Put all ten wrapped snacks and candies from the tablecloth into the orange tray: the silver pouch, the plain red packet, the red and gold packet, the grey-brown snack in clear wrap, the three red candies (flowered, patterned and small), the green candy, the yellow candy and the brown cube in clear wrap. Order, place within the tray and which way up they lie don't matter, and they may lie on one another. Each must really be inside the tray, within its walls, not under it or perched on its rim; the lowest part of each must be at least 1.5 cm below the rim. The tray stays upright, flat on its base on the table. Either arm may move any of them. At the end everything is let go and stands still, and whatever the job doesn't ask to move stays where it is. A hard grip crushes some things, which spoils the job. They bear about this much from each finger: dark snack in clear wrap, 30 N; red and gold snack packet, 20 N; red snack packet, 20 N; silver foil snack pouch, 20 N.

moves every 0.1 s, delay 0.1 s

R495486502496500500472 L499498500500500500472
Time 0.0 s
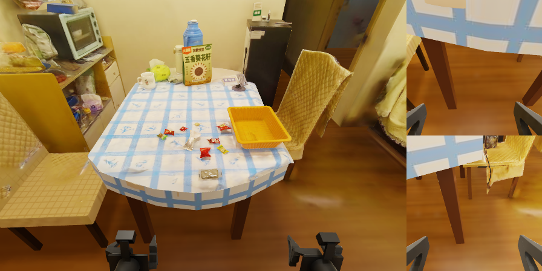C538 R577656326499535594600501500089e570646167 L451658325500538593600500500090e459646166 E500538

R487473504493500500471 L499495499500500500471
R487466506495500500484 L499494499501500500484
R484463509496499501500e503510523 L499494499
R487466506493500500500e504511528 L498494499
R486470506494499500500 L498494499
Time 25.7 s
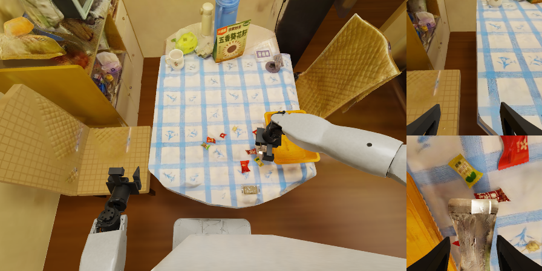C567 R570715330499600500402499517046e635606263 L430694299500546589600500499061e450631151 E500566

R542497506500497499500
R542497507500497498500
R540499507500496499500
R540500506500496499500
R539506505500497499500
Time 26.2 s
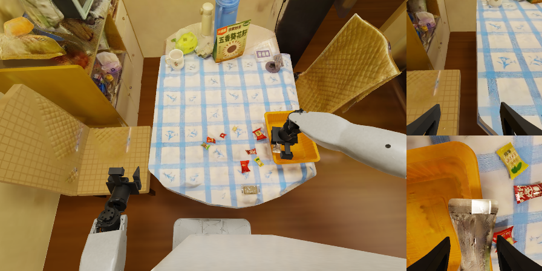C567 R587715332499600500400499509046e642601260 L430694299500546589600500499061e450631151 E500566

R537511505500497499500
R530521504500496499500
R522525503500496499500
R513517502
R500515500500498501500
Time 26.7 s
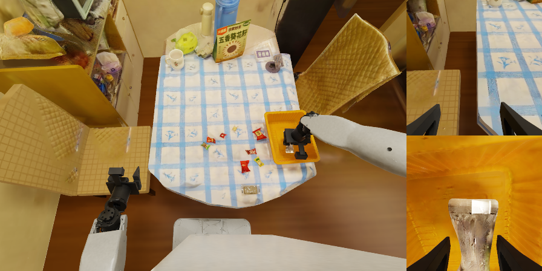C567 R603723335501600501400501504046e642601259 L430694299500546589600500499061e450631151 E500566

R496517500
R501519500500499499500
R502515498
R499511500
R499508501
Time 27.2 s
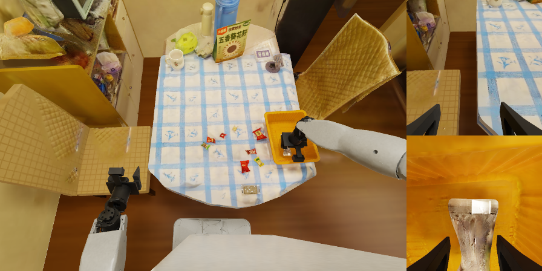C567 R602731334500600500400500501046e638605261 L430694299500546589600500499061e450631151 E500566

R501508501
R500507501
R501508500
R500507500
R500504500
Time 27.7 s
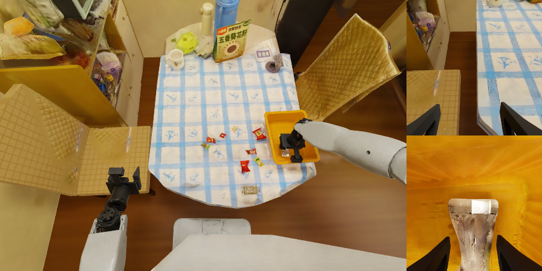C567 R603735334500600500400500501046e636607261 L430694299500546589600500499061e450631151 E500566

R500502500500499500514
R500501501500499500511
R501500501500500500506
R500498501e499502497
R500498501e500502497
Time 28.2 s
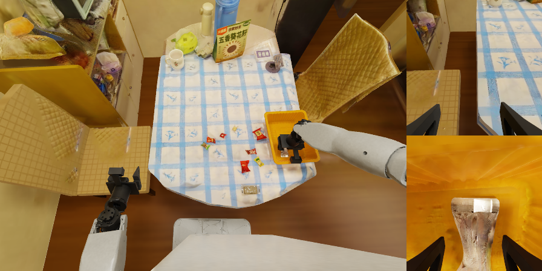C567 R602737334500600500400500500057e635607262 L430694299500546589600500499061e450631151 E500566

hold
R502500499
R501498501
R501498501
hold
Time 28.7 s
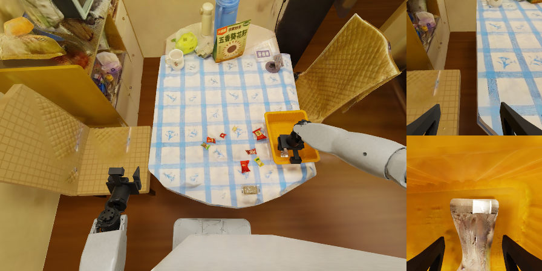C567 R602737334500600500400500500057e635608261 L430694299500546589600500499061e450631151 E500566

hold
R500487500
R500475500
R497460499500497500500
R499451500500494499500
R490455498501491500500
R483465495501490499500
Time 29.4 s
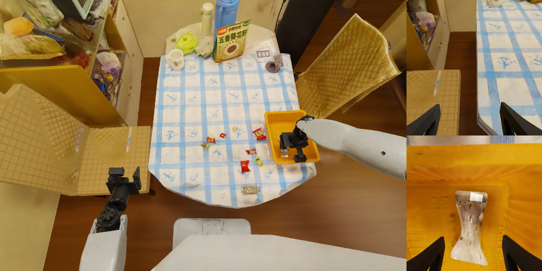C567 R600723332501600499400501494057e642602259 L430694299500546589600500499061e450631151 E500566

R477478489501490499495
R470487484500490500495
R469495481500489499495
R469497482500489498495
R467498483500489499495
